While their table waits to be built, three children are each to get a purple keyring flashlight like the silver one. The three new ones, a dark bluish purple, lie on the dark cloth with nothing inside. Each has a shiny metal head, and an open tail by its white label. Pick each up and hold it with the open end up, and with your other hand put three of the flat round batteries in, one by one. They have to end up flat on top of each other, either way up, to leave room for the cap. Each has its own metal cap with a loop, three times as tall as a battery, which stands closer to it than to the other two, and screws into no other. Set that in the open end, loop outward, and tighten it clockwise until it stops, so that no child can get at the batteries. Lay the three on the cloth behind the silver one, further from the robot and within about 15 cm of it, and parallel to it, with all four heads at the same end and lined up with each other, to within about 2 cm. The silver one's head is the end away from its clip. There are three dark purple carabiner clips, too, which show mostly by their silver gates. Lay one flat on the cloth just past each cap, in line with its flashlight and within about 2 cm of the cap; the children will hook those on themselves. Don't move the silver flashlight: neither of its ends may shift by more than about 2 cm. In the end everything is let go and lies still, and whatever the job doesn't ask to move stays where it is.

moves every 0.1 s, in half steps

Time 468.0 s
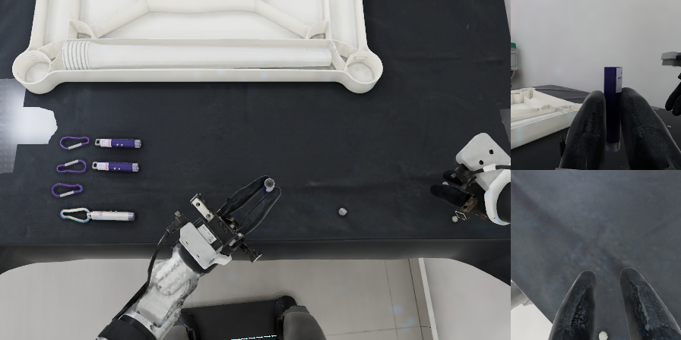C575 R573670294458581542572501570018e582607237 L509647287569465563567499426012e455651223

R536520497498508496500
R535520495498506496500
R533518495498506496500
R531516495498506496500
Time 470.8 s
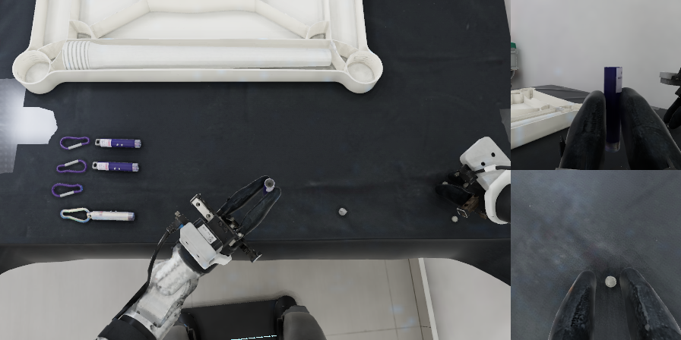C575 R579681297461581544576501565018e579618241 L509647287569465563567499426012e455651223

R511500495
R511500495
R509500495
R506500497
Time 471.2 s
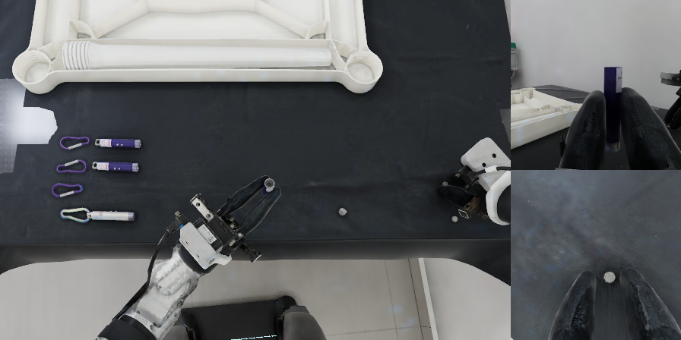C575 R580681296462582543576501565018e579618241 L509647287569465563567499426012e455651223

R504500498
hold
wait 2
R504504500
R504508500500502500500
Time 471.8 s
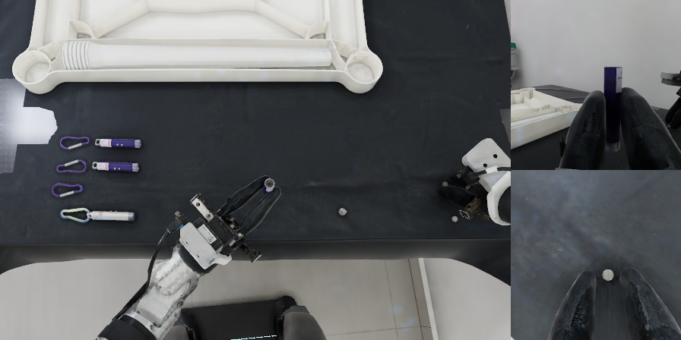C575 R581681296463582543576500565018e579618241 L509647287569465563567499426012e455651223

R504510500
R498510500
R498508500
R498506500
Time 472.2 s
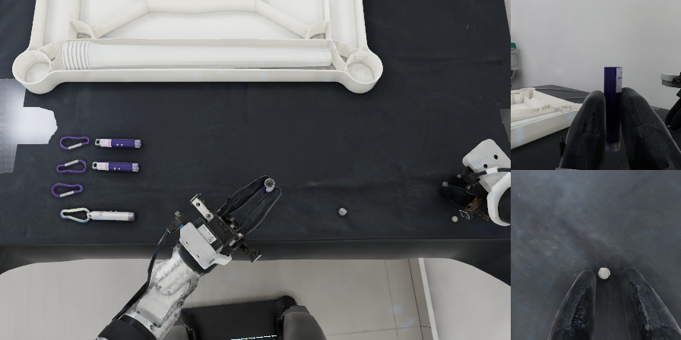C575 R581682296463582544576500565018e578619241 L509647287569465563567499426012e455651223

R498504498
R496504498
R496504498500500502489
R496504498500500502489
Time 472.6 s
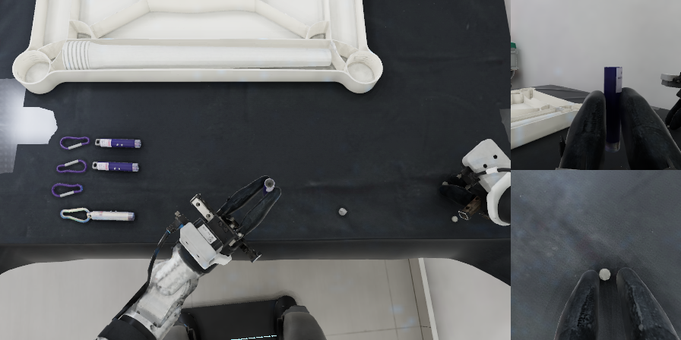C575 R581682296463582544576500565010e578619242 L509647287569465563567499426012e455651223

R498504498498500502494
R498504496
R500504498
R498504498
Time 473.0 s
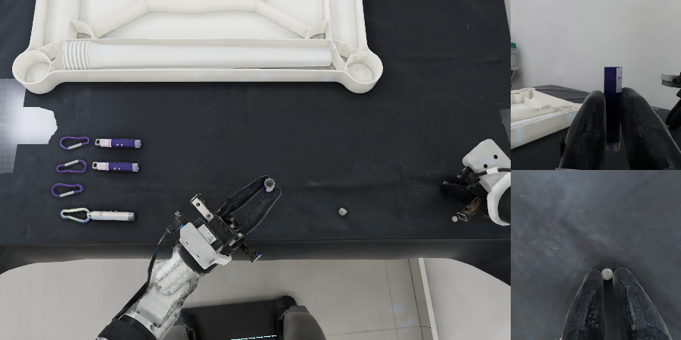C575 R581682296462582544576500565007e578619242 L509647287569465563567499426012e455651223

R498504498
R498504498
R498498498
R498490498
R498480498
R500468500
R502460504
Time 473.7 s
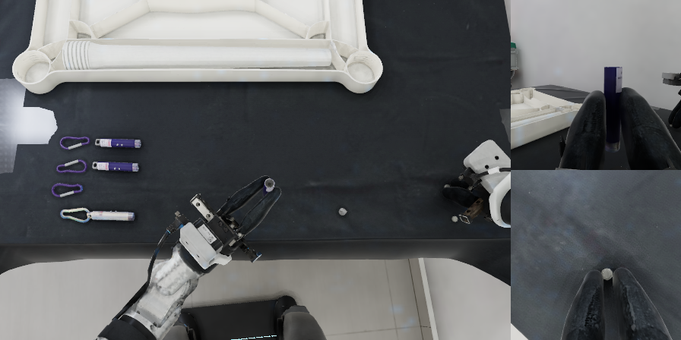C575 R581680294463583541576502565007e579617241 L509647287569465563567499426012e455651223

R499466508
R497476512506500501500
R499482512506500501500
R503484512506500501500
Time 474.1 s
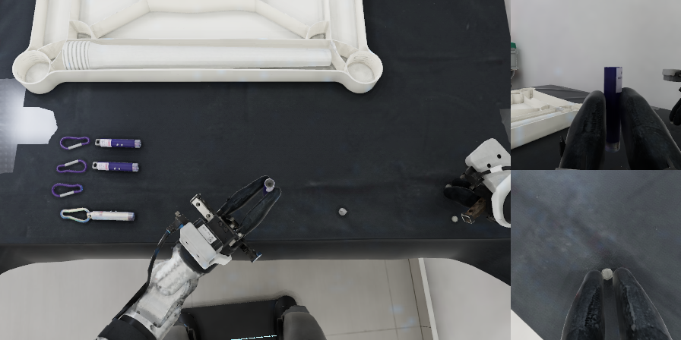C575 R580679294462584540576503565007e580615240 L509647287569465563567499426012e455651223

R503484512506500501500
R503484512508500499500
R501484512508500501500
R499488510506500501500
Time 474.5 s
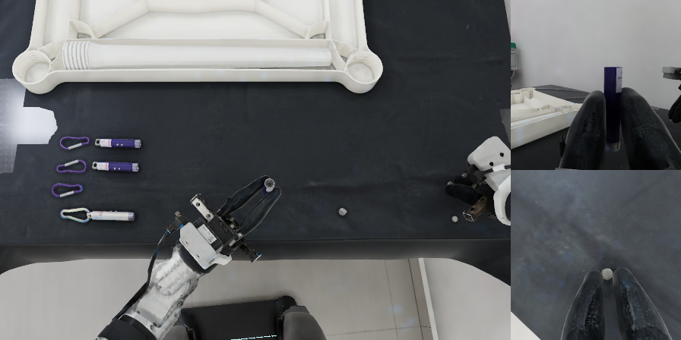C575 R581677295462583542576501565007e580614240 L509647287569465563567499426012e455651223

R501494506
R502496502
R502496502
hold
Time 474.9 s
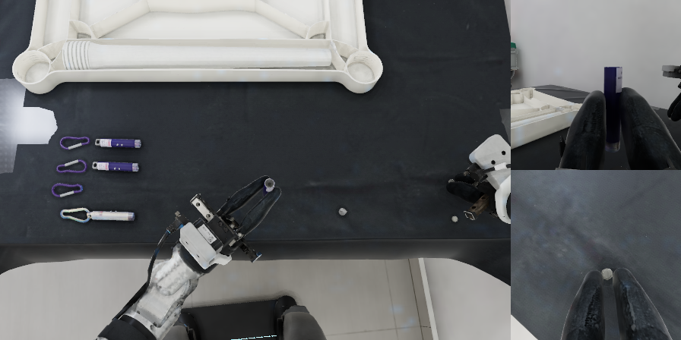C575 R581677296463582543576500565007e580614240 L509647287569465563567499426012e455651223

hold
hold
R490494497500498500500
R478488496500494500500
R470484495500492502500
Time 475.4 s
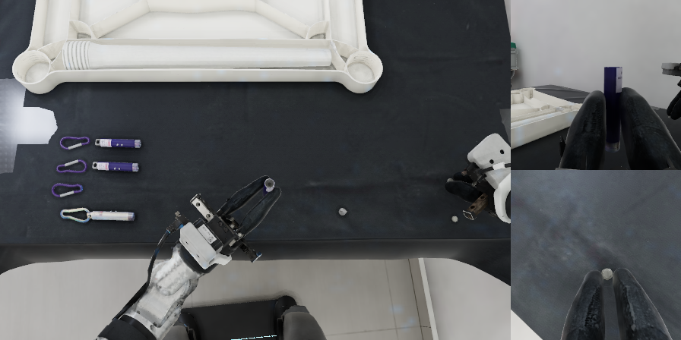C575 R579675296462582542575500567007e581612239 L509647287569465563567499426012e455651223

R467488493498492502500
R469486493500494500500
R469484493500492500500
R466484495500492502500
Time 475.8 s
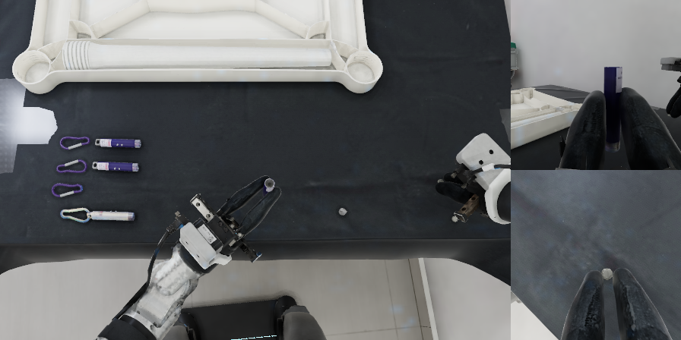C575 R574672294460582541572500570007e582608237 L509647287569465563567499426012e455651223

R467486493498492502500
R476490498
R476488498500496500500
R474488498502494500500
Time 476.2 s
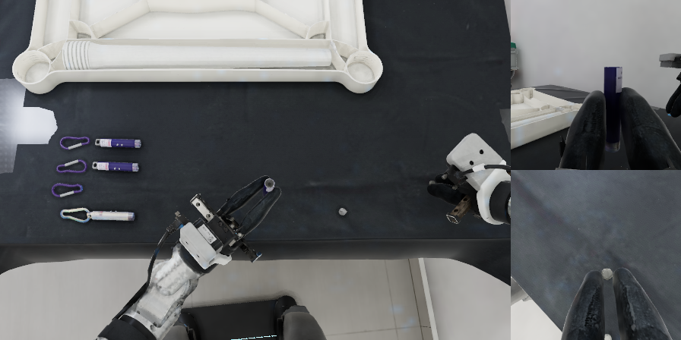C575 R571671294459583539570500572007e582606237 L509647287569465563567499426012e455651223

R468482497502492502500
R466482497500492502500
R466482497500492500500
R466482495500492500500
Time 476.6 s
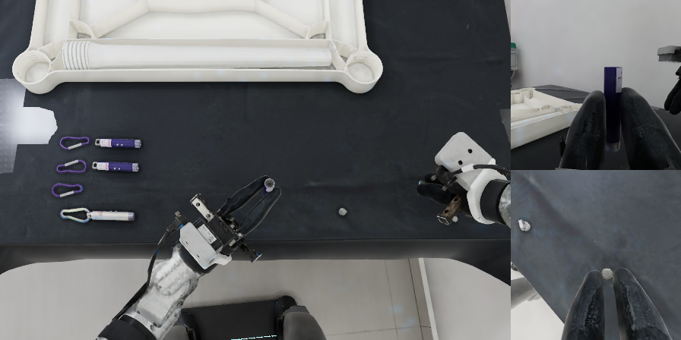C575 R565667293457583537566500575007e582603236 L509647287569465563567499426012e455651223

R466482495500492500500
R466482497500492502500
R476488498
R476488498502494500500
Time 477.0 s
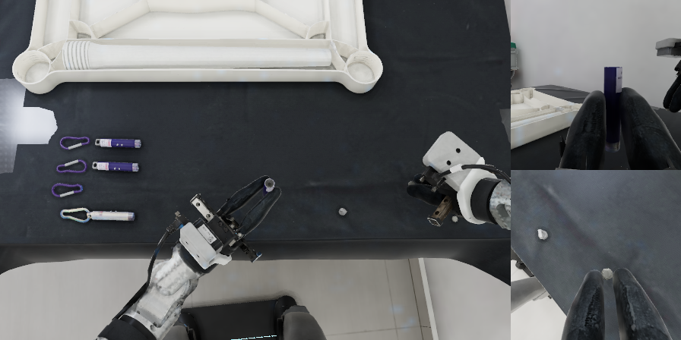C575 R561665292456583535564501577007e582602236 L509647287569465563567499426012e455651223

R474486498502494500500
R468482497502492500500
R466482497500492502500
R466480495500492500500
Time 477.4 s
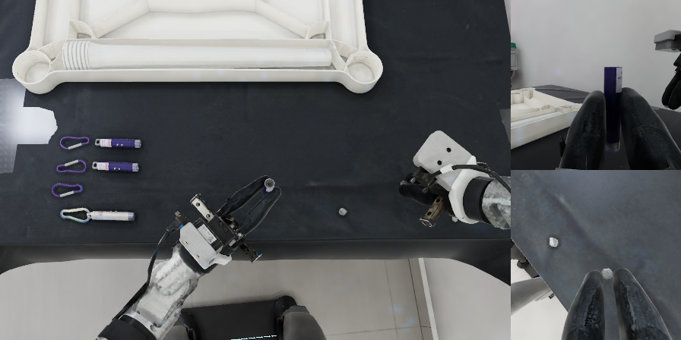C575 R556662291455582534561500579007e582600235 L509647287569465563567499426012e455651223

R466482495500492500500
R466482495500492500500
R466482497500492502500
R476486498502494500500
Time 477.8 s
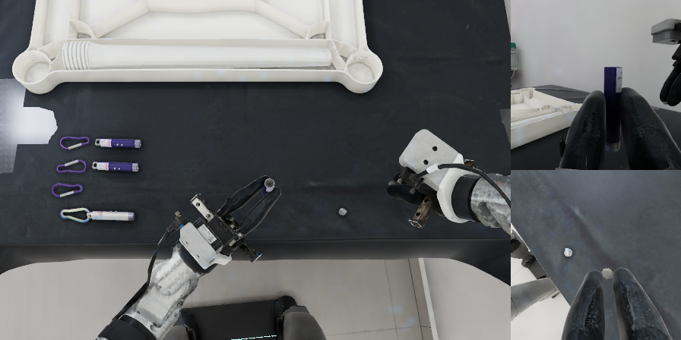C575 R551659290454583532558500582007e582599235 L509647287569465563567499426012e455651223

R476486498502494500500
R472484497502492500500
R468482497500492502500
R466482495500492500500
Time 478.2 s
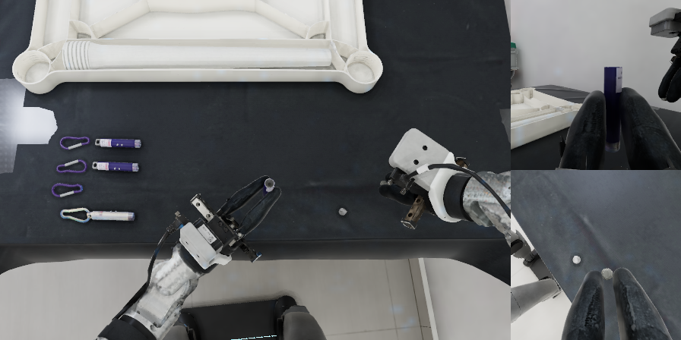C575 R548657290453583531555500584007e582599235 L509647287569465563567499426012e455651223

R464482495500492500500
R462482494500490502500
R464482495500490502500
R464482495502490502500
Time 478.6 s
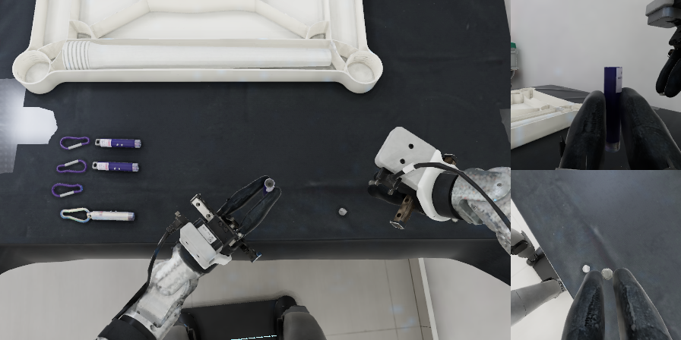C575 R543654289452583529552500586007e582598236 L509647287569465563567499426012e455651223

R472488495502492502500
R472488495500492502500
R468486497500492500500
R464482497500492500500
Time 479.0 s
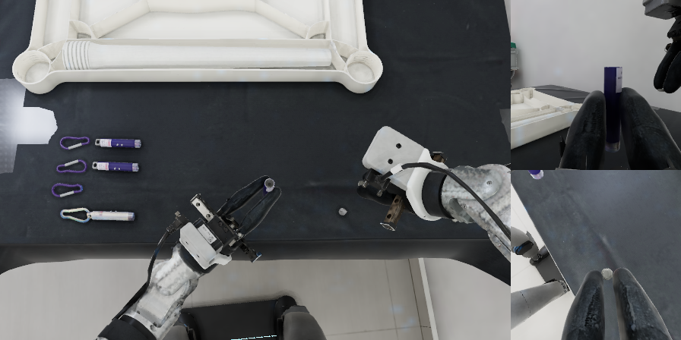C575 R538651288451583527548500588007e581599237 L509647287569465563567499426012e455651223

R464482495500492500500
R466482495502492502500
R464482495502490502500
R464482495502490502500
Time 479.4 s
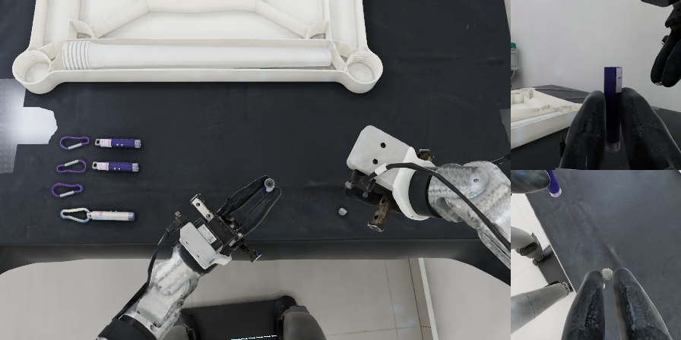C575 R533649288449582525545500589007e581599239 L509647287569465563567499426012e455651223

R462482494500490500500
R474488496500494500500
R474488496500492500500
R472486495502492500500
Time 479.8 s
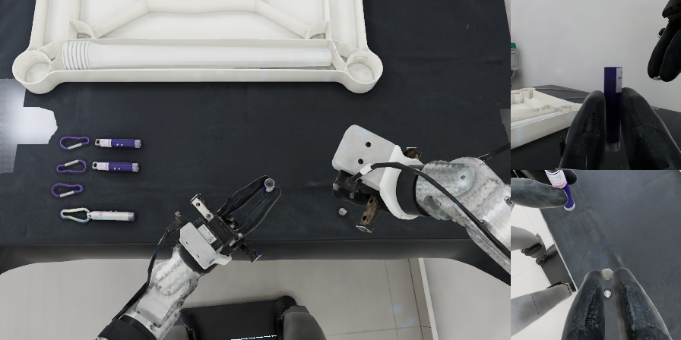C575 R530647287449583523542501591007e580600241 L509647287569465563567499426012e455651223

R464480495502490502500
R464482495502490502500
R464482495500490500500
R466482495500492500500
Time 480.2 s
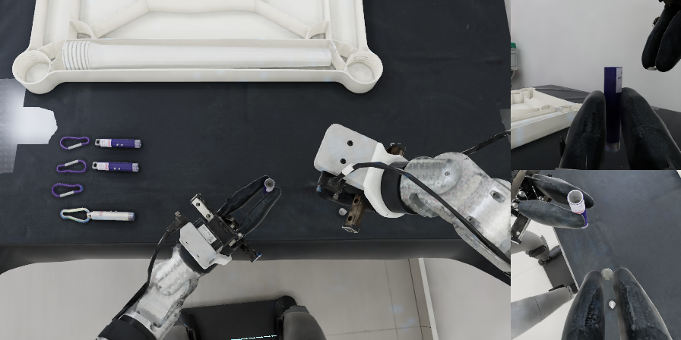C575 R524643286447582521537500593007e578601245 L509647287569465563567499426012e455651223

R466482495500492500500
R468482495502492500500
R476486496502492500500
R478490498
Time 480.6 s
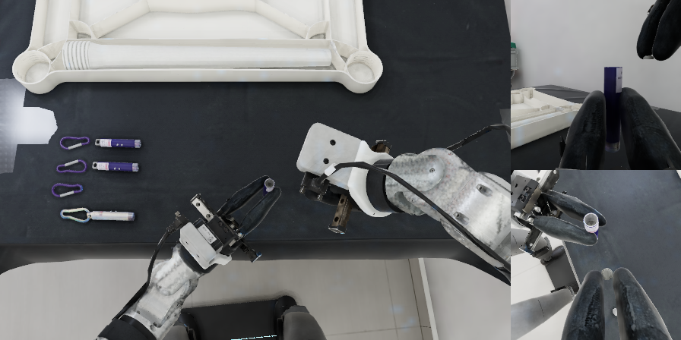C575 R520641285447583519534500594007e576601248 L509647287569465563567499426012e455651223

R474494502
R470494501e484516525
R474494502502496502500
R477492506
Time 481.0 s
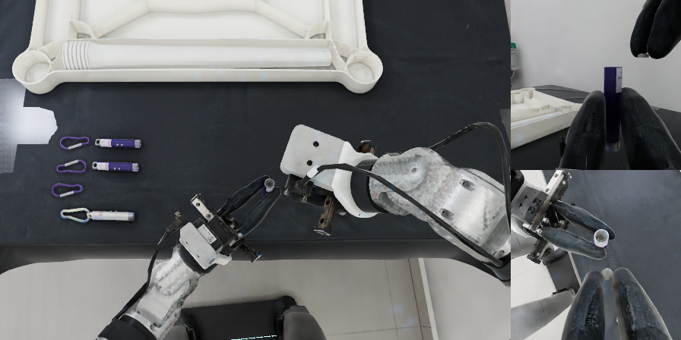C575 R516641285447583518532501595007e574603251 L509647287569465563567499426012e455651223

R479492506
R479492506502496502500
R480492504
R482494504
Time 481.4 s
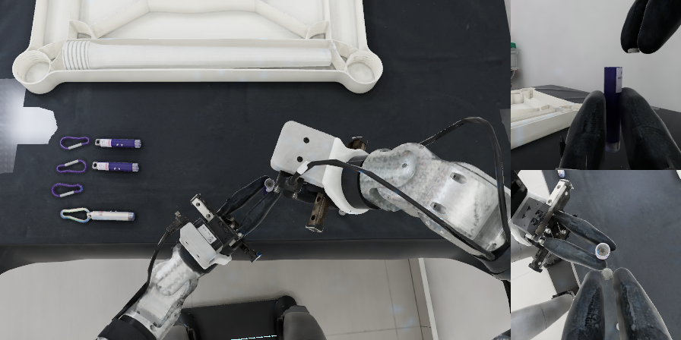C575 R513640285446582517531501595007e572604253 L509647287569465563567499426012e455651223

R484496502
R486496503
R488496503
R488498503
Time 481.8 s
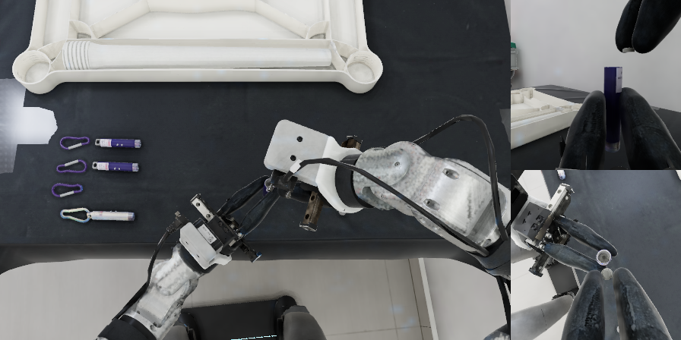C575 R512640286446582517531501595007e571604254 L509647287569465563567499426012e455651223

R488500503
R488502501
R488502501
R490502501
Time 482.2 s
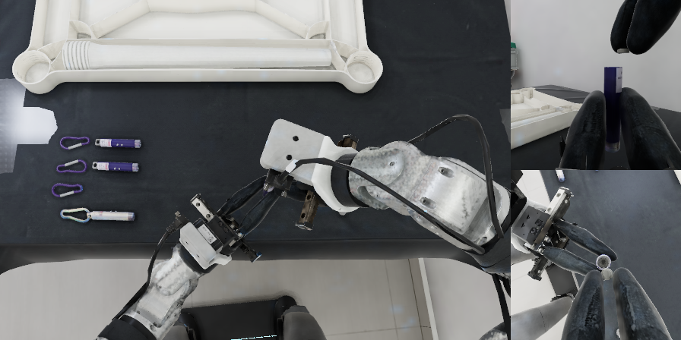C575 R511640286446582518531500595007e571604255 L509647287569465563567499426012e455651223

R490504501
R490504501
R490504501
R490504501
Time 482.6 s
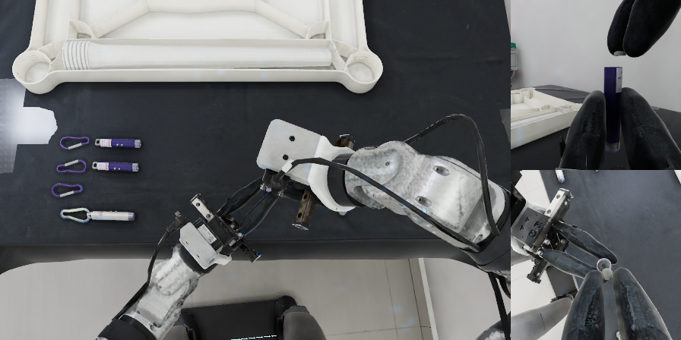C575 R510641286446582518531500595007e570605256 L509647287569465563567499426012e455651223

R490504501
R490504501
R490504501
R490506501
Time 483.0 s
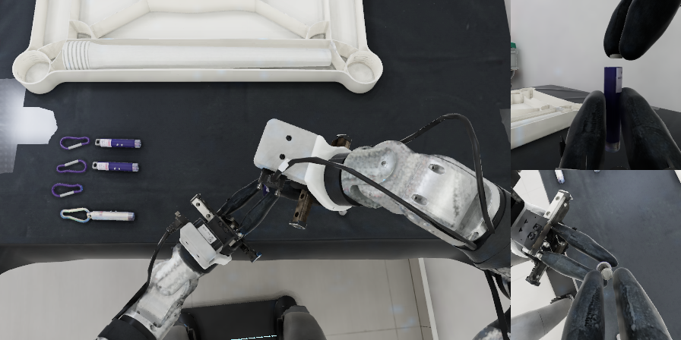C575 R509641286446582518531500595007e570605256 L509647287569465563567499426012e455651223

R492504501e496494504
R494502501e498492502
R494500499
R492500499
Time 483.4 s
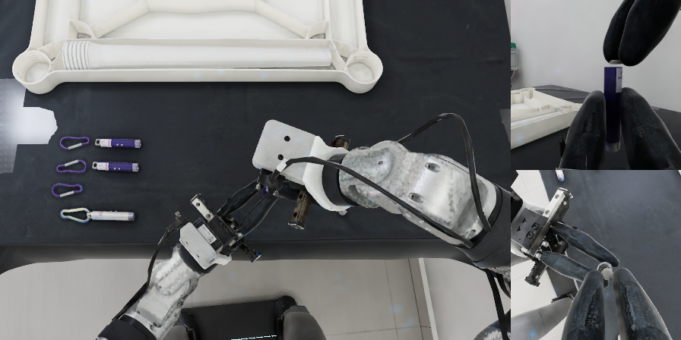C575 R509642286446582517531501595007e569604256 L509647287569465563567499426012e455651223

R494498501
R494496501
R496498502
hold
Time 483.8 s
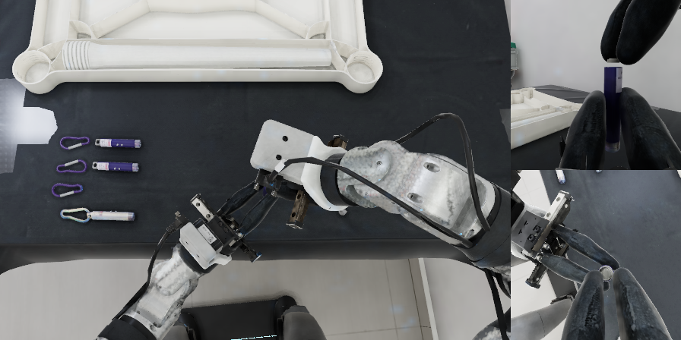C575 R508642286445582517531500595007e569605256 L509647287569465563567499426012e455651223

hold
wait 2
R500500500500498500506
R500500500500498500506
R500500500500500498505
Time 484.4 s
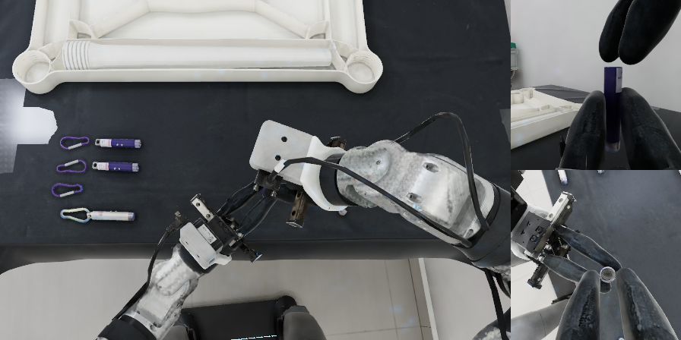C575 R508642286445582516530501595012e569604256 L509647287569465563567499426012e455651223

hold
hold
hold
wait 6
R510494497
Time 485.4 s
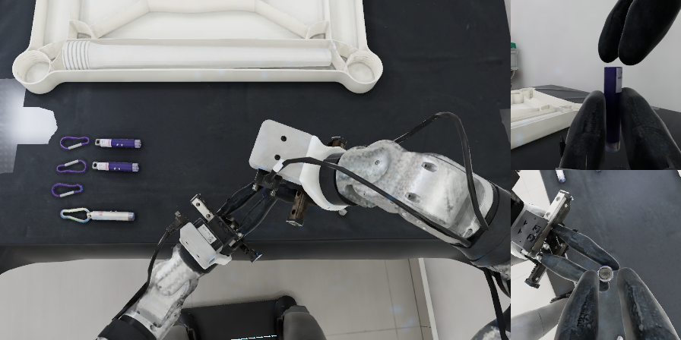C575 R509642287446583517531500595013e569604256 L509647287569465563567499426012e455651223

R521490494
R529486491
R527486489
R519492492
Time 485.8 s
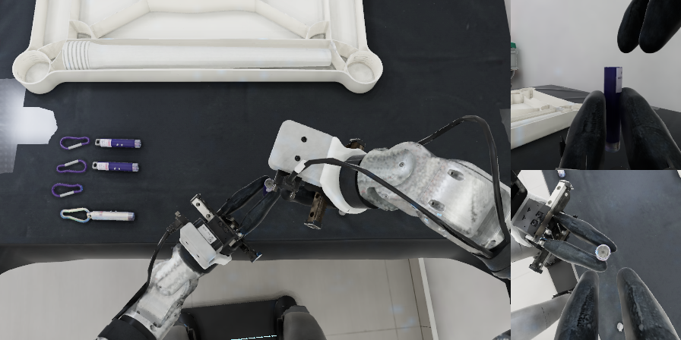C575 R513640285446583517532501595013e573602253 L509647287569465563567499426012e455651223

R521500494
R524506496500502502500
R532508497502504500500
R528506497502504500500
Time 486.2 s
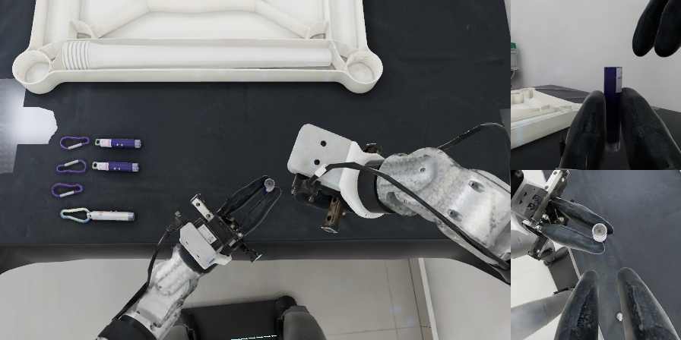C575 R518641284446582518534501594013e576601249 L509647287569465563567499426012e455651223

R530506497502504500500
R530506497
R532506497502504500500
R520504498
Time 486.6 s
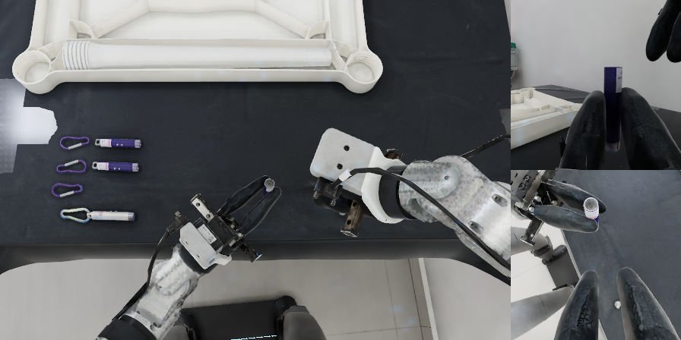C575 R524642284447582520537501593013e578600244 L509647287569465563567499426012e455651223

R520506498502504500500
R522510498502504500500
R532512497502506500500
R532512499502506500500
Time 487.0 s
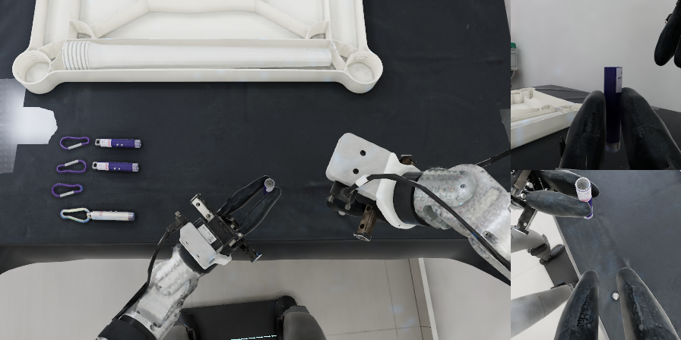C575 R528643283447582522539500592013e580598240 L509647287569465563567499426012e455651223

R530514497500506500500
R530516497500506500500
R534516497500506500500
R532514497500506500500
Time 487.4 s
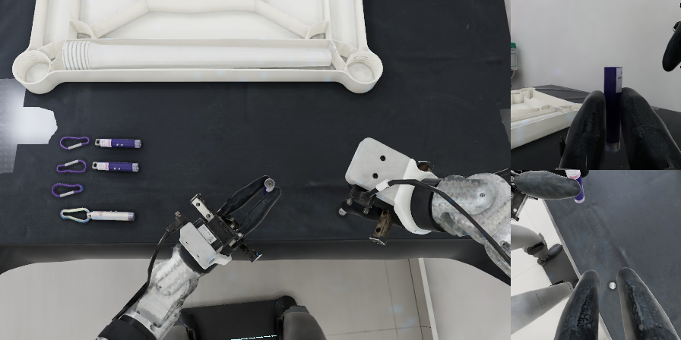C575 R533645283448582525543500590013e581596235 L509647287569465563567499426012e455651223

R532514499498506500505
R532516497498508500505
R536518497498508498500
R537520495500508498500
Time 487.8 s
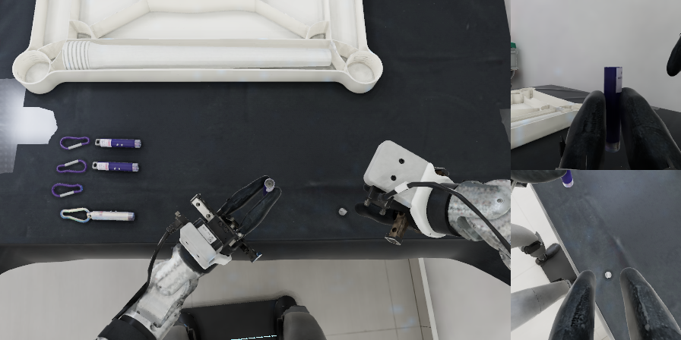C575 R538647283449582527547500589018e582593232 L509647287569465563567499426012e455651223

R536520497500508498500
R536518497498508500500
R536518497498508500500
R537518495498508498500
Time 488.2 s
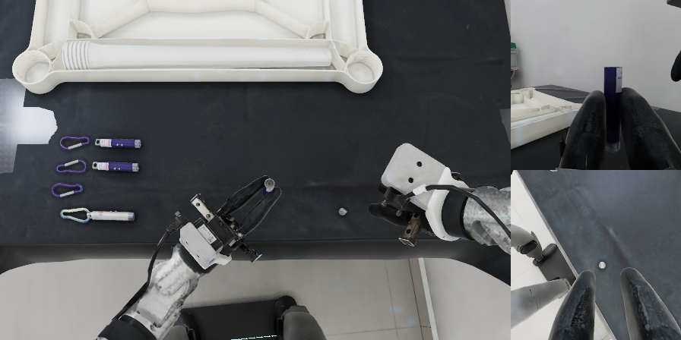C575 R543649283450581529550500586018e581592230 L509647287569465563567499426012e455651223

R537520493498508498500
R535520493498508498500
R537522493498508498500
R539522494498508498500
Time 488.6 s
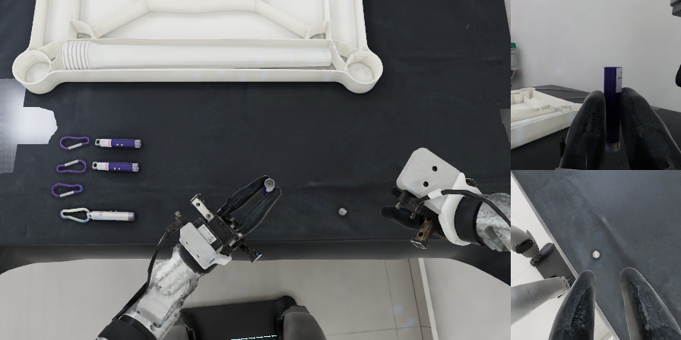C575 R548651283451581531554500584018e581591229 L509647287569465563567499426012e455651223

R541522494498508498500
R541522494498508498500
R539522494498508498500
R537520493496508498500
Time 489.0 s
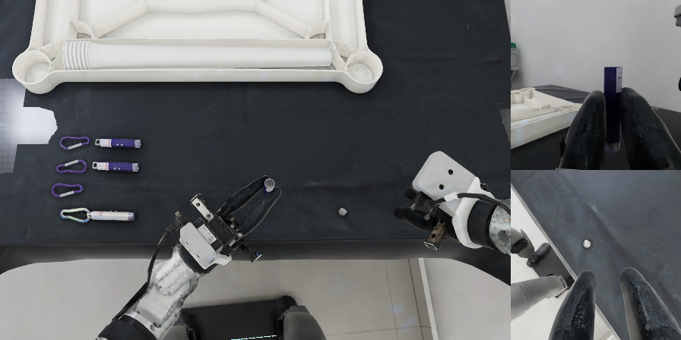C575 R553654283452581534557500582018e581591228 L509647287569465563567499426012e455651223

R537522491496508498500
R539524492496508498500
R539526490498508498500
R537526491498508498500
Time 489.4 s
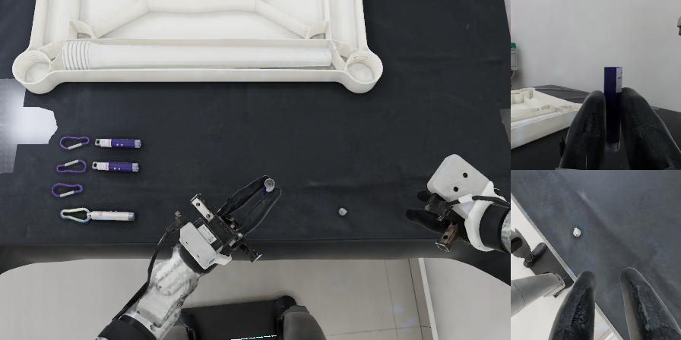C575 R558657283453581536561500579018e582591229 L509647287569465563567499426012e455651223

R537526491496508498500
R537526491496508498500
R539526490496508498500
R535524487496508498500
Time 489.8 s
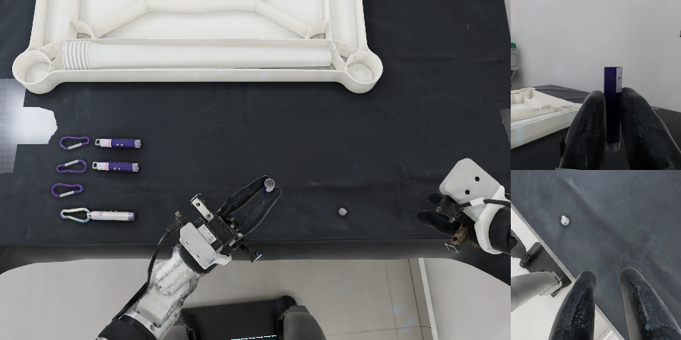C575 R563660283455581537564500577018e582592229 L509647287569465563567499426012e455651223

R535524489496508498500
R535524489496508498500
R537526487496508498500
R539526488496508498500
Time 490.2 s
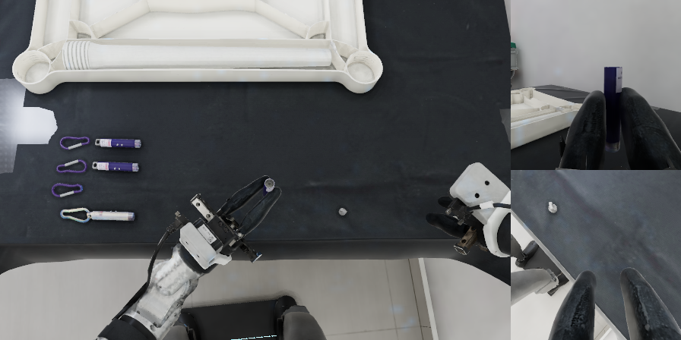C575 R568664282457581539566499575018e582594230 L509647287569465563567499426012e455651223

R539526488496508500500
R539526488496508500500
R539526488496510498500
R537524487496508498500
